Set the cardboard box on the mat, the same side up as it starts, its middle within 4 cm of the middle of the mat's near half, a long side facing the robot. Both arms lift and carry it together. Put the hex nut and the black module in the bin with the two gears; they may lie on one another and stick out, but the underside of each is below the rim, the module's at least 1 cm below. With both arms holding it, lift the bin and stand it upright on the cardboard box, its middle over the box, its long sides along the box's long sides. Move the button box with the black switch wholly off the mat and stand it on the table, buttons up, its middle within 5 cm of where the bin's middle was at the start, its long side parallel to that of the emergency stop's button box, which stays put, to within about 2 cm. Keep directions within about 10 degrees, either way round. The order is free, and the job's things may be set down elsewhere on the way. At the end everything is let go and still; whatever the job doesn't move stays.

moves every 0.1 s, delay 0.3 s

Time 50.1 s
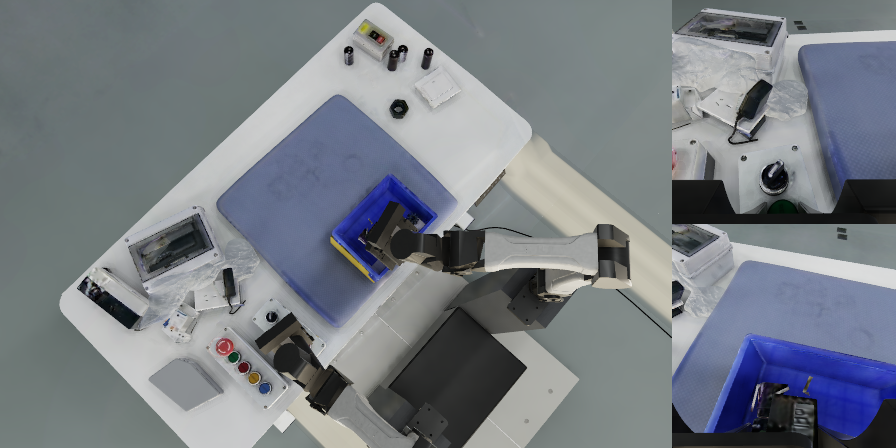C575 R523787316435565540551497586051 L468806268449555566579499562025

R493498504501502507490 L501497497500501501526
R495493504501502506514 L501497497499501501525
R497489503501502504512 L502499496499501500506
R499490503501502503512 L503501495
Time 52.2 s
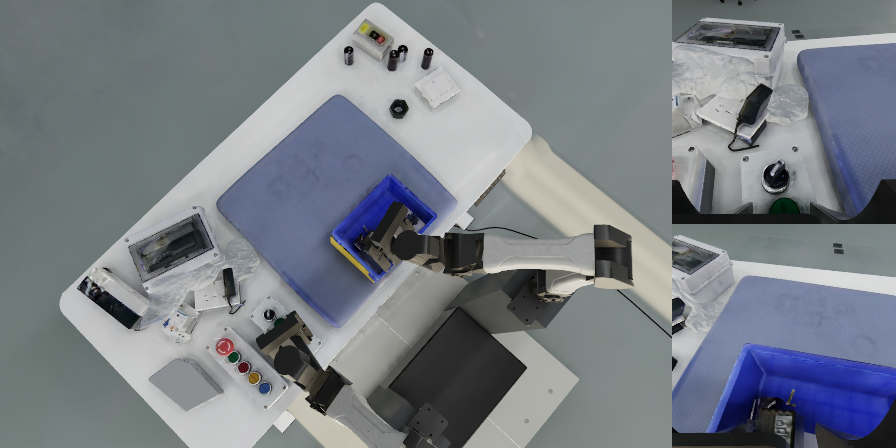C575 R520787317430558542553501585063 L466806268448551568580501560051

hold
R501485500 L501486499
R501468500 L502473497
R502449503500500499505 L503460496
R507441506500500498505 L501452497
R517463530499497494500 L504453493
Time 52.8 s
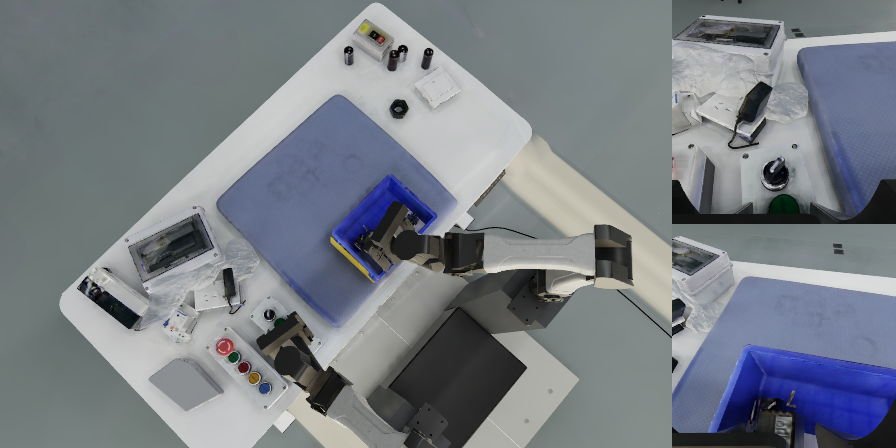C575 R519780317429556543553502585063 L468803267448551568580501560051

R527491551498493489500 L509459487
R532519568497490484500 L518468477497500497500
R529532569497485483500 L524472471497500496500
R521533561496481485500 L525476471497501497500
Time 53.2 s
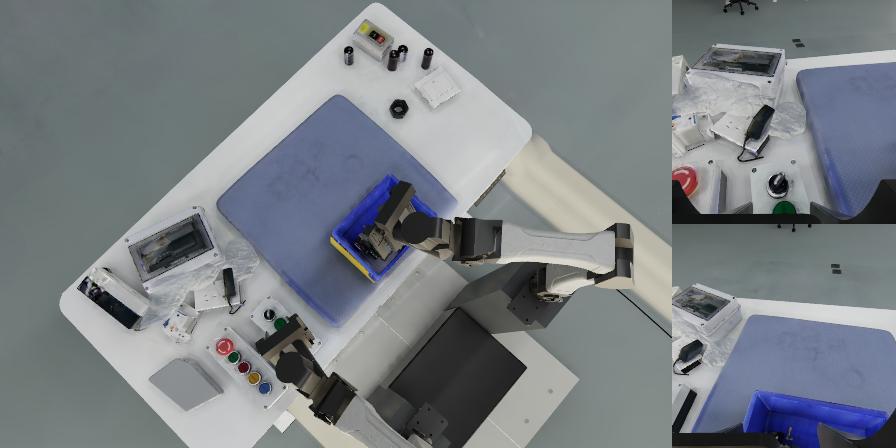C575 R519762327427551545554505584066 L468788265446548569579502561051

R514535557495478487500 L523478473498501497500
R512540555494479488500 L515487485498502497500
R513544555494479490500 L508494494498502497500
R514550553495481491500 L503498500498502498500
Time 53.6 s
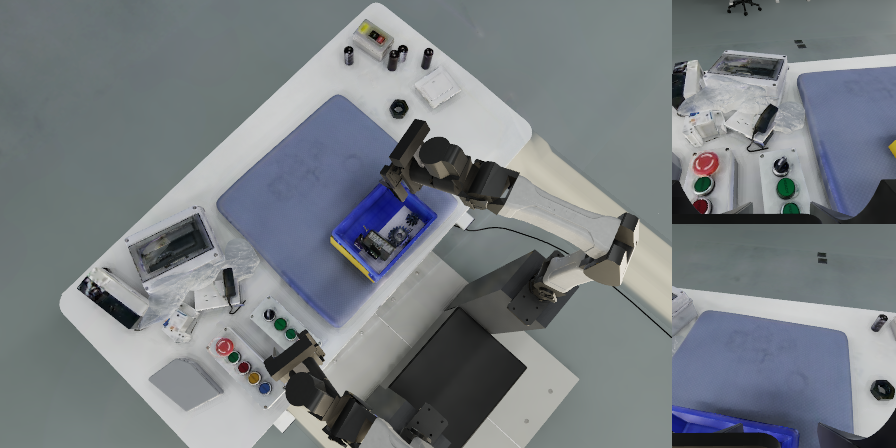C575 R530767359432560541551499586066 L475779255445549568579501562051

R515555551495482493500 L501498501
R514558550495484494500 L499496502
R513559550495485495500 L498494502
R513558551496486496500 L497494503
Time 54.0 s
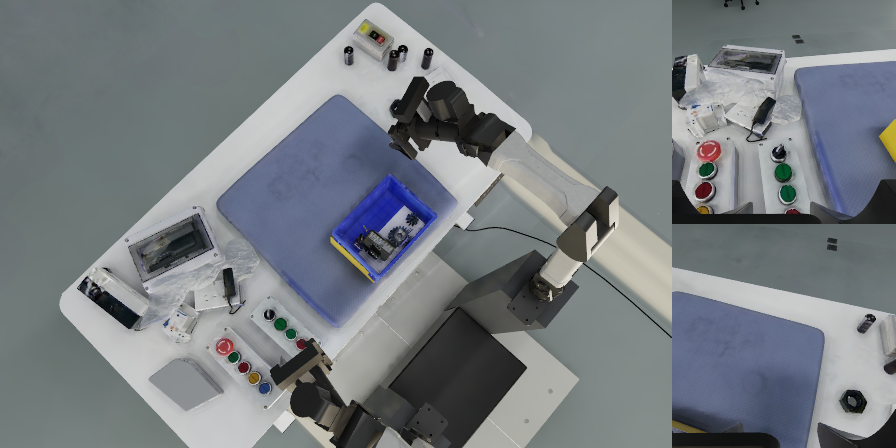C575 R537779382433566533543498590066 L477779253448551568579501561051

R513558551496486496500 L497496503
R508560542496487497500 L499500502
R502562533496489497500 L500502501
R494561513495490497500
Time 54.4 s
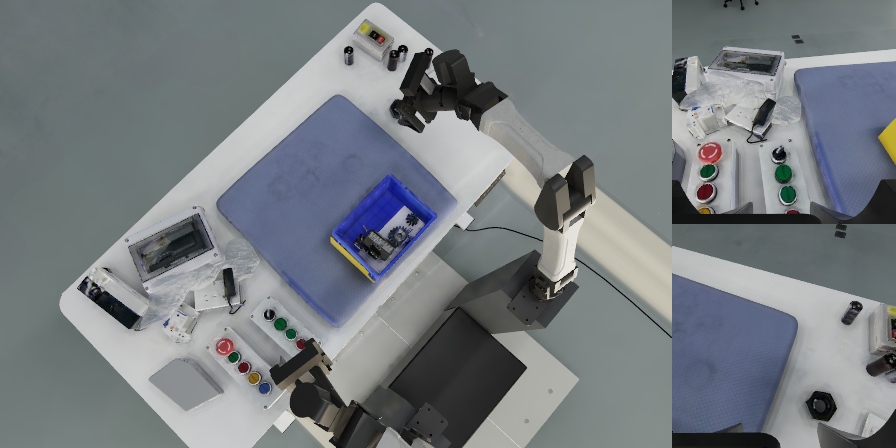C575 R542792401433568529538498593066 L477777254447551568580501561051

R487558503495492498500
R486540495496493500500
R487524495498494501500
R488514494499494501500
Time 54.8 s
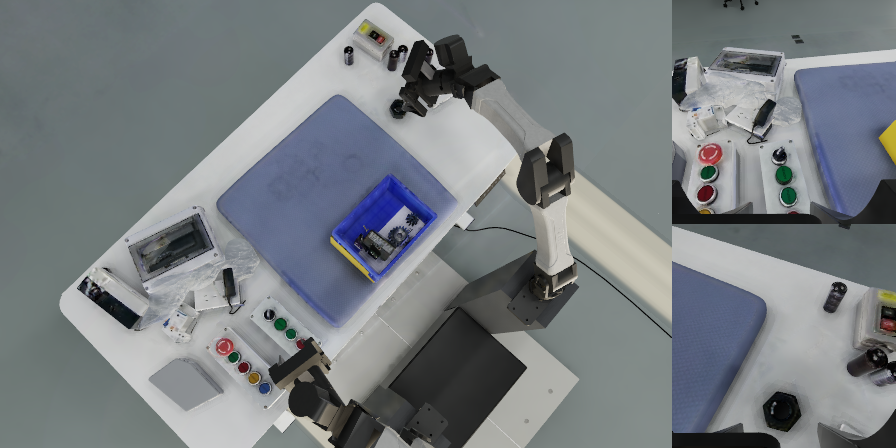C575 R545808412434571524534499594066 L477778254447551568580501561051

R489512493499495501500
R490513492498495501500
R490513492497495500500
R493514492497496500500
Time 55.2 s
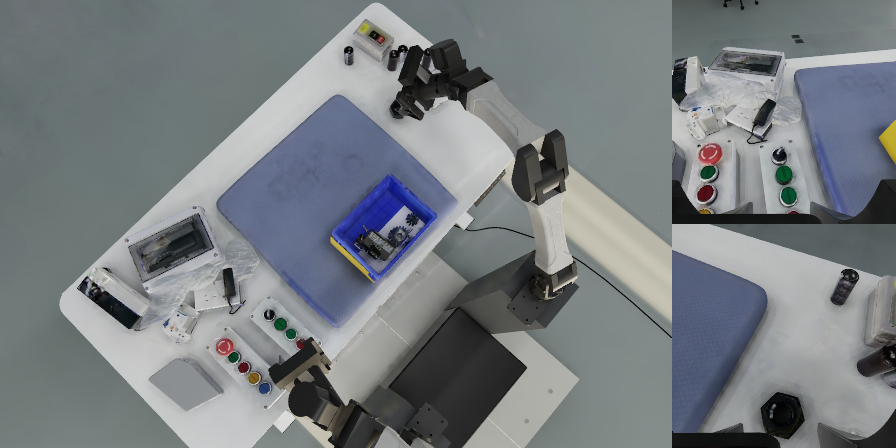C575 R544811413433571524532499595066 L477778254447551568580501561051

R496513493497497499500
R500510495497499499500
R503506497
R503504498
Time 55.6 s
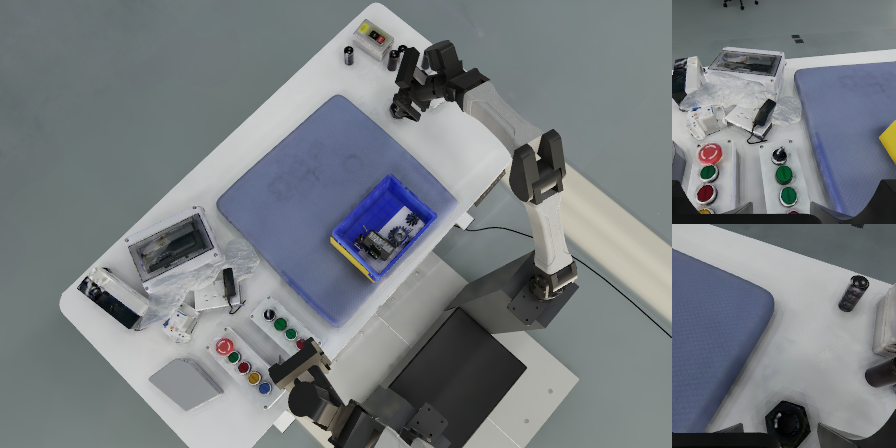C575 R541812412432570521529500596066 L477778254447551568580501561051

R503503498
R503503498
R503503498
R503503498
R502502499
R501502499
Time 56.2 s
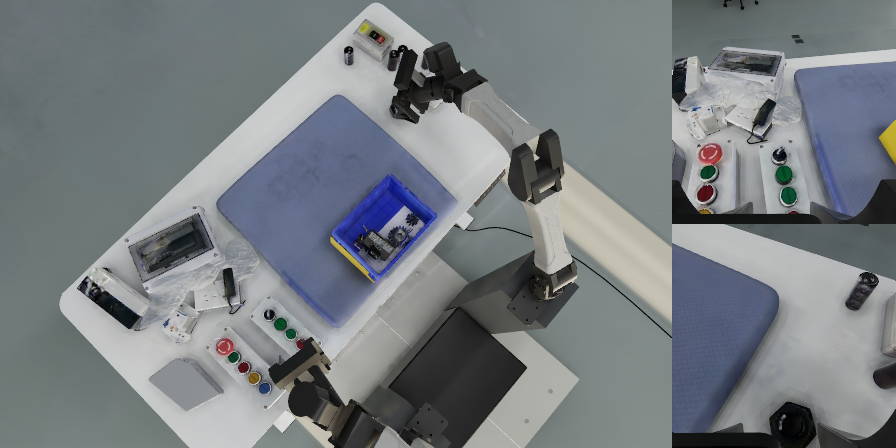C575 R541813411432571520528501596066 L476778254447551568580501561051

R501502499
hold
hold
hold
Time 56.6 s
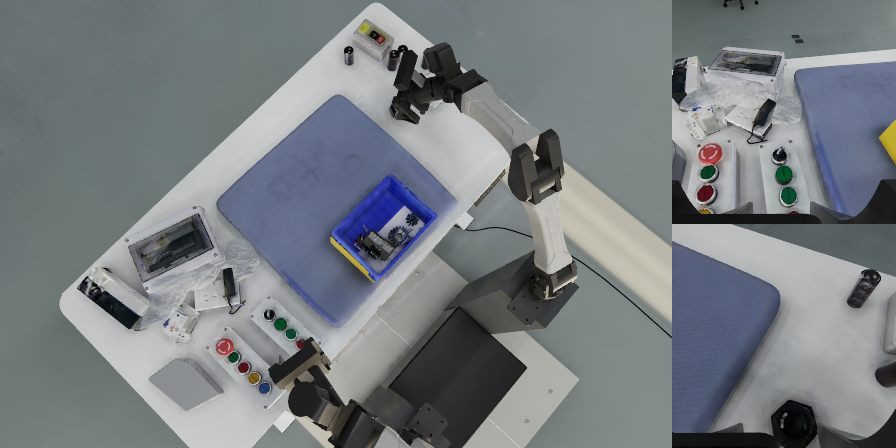C575 R541814411432571519528501596066 L476778254447551568580501561051

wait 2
R500504504501498500500
R500510508501495500500
R497516512501495500500
R495519516501496501500
R499523510500498500500
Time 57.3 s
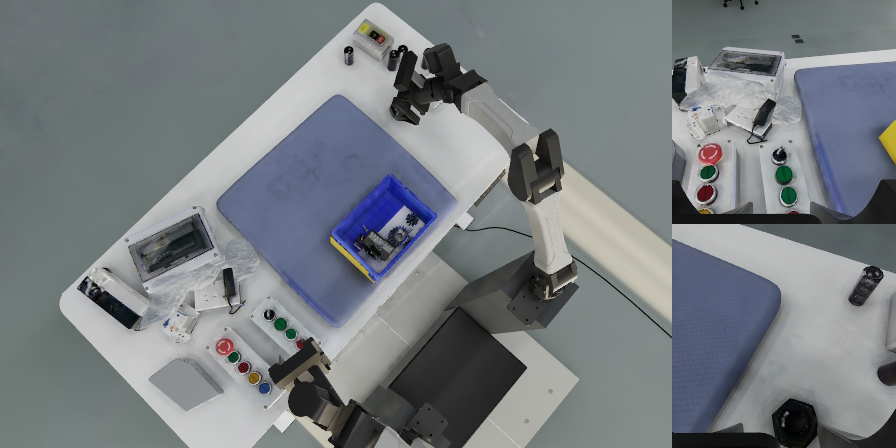C575 R541817411433572517526502596066 L476778254447551568580501561051

R504533502497500498500
R508535496495501496500
R509530494495501496500
R505518499498501498500
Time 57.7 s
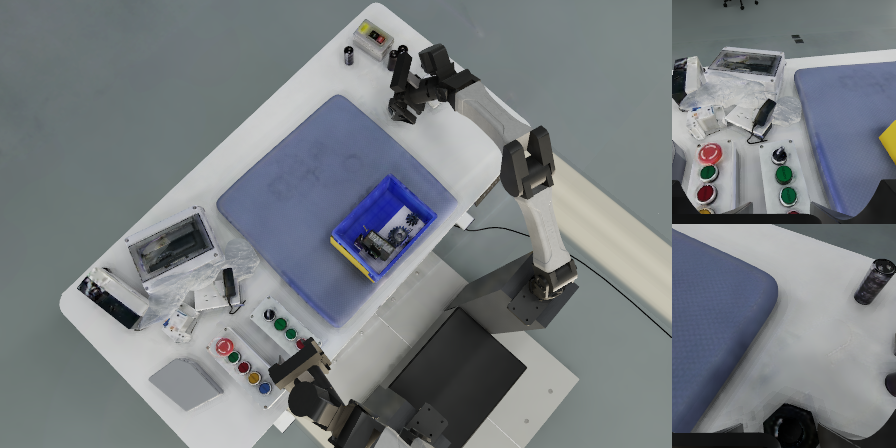C575 R540823413432572515524502597066 L476778254447551568580501561051

R503511502500500499500
R503512502500501499460
R503512501500501499460
R503512500499501499460
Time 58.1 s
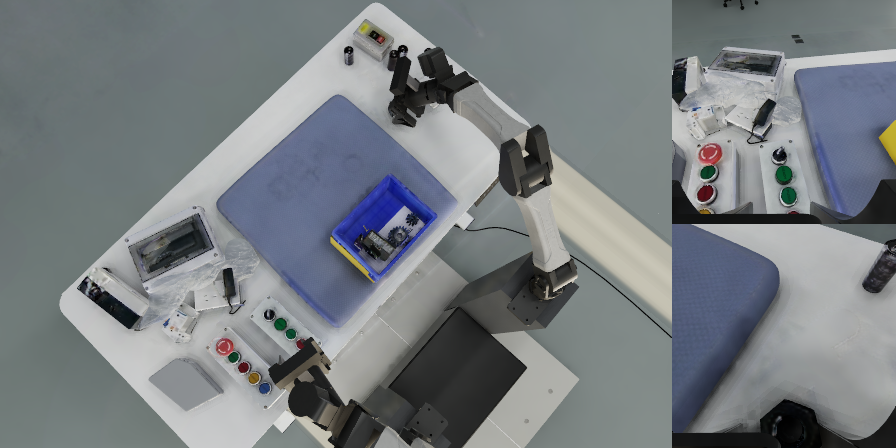C575 R540825413432572515524503597060 L476778254447551568580501561051

R503512498498501498460
R504512498498501498460
R504512498498501498460
R505495499499501499490
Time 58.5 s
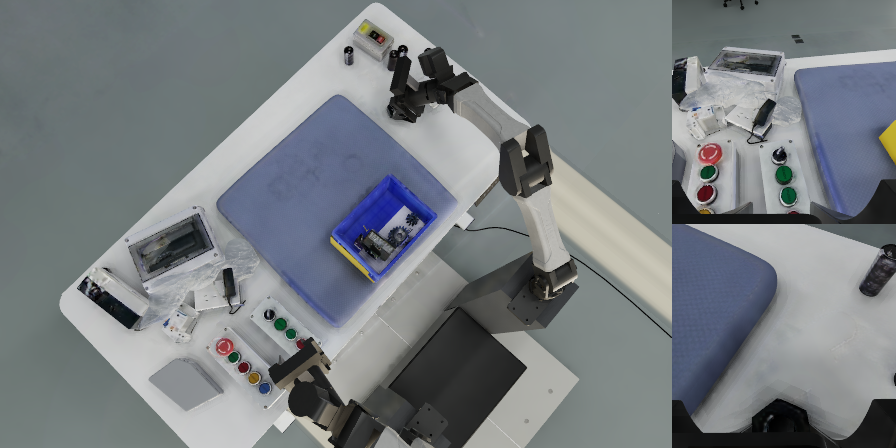C575 R540825414432571516524502597045 L476778254447551568580501561051

R507478499501500500490
R511466498
R514454497
R515446497
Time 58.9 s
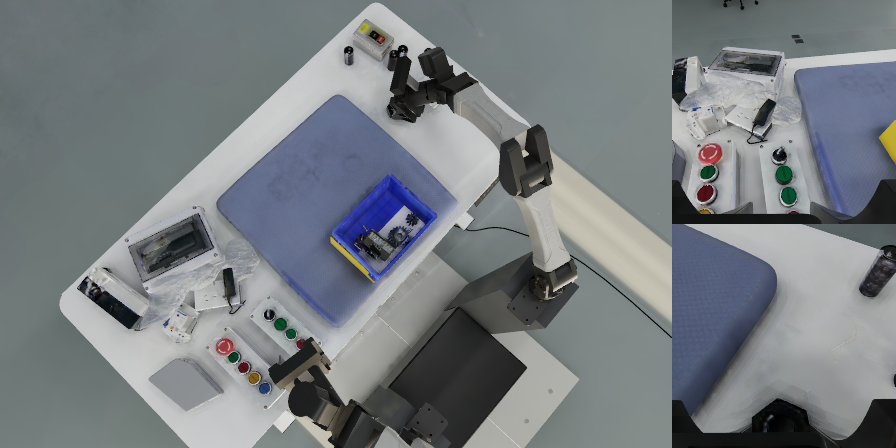C575 R540825414432571515524502597045 L476778254447551568580501561051

R514438500503501501490
R507439505506500503490
R501440510509500505490
R496444513511499506490
